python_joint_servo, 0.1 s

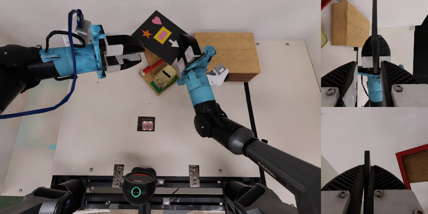R joints 33 95 -42 24 -55 92, 440 -87 235, 97 25 5, -2 30 -95, 7. L joints -9 91 -68 -80 56 16, 377 35 266, 37 -87 -31, 4 -33 95, 32. Camera 142 -26 585, 28 1 -96, 0 -100 -1
right.servo_j([0.575, 1.664, -0.730, 0.424, -0.956, 1.601])
right.gripper.move(0.007)
left.servo_j([-0.155, 1.597, -1.195, -1.395, 0.974, 0.287])
left.gripper.move(0.032)

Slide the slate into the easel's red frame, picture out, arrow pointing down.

right.gripper.move(0.000)
left.servo_j([-0.152, 1.604, -1.206, -1.415, 0.999, 0.293])
left.gripper.move(0.033)
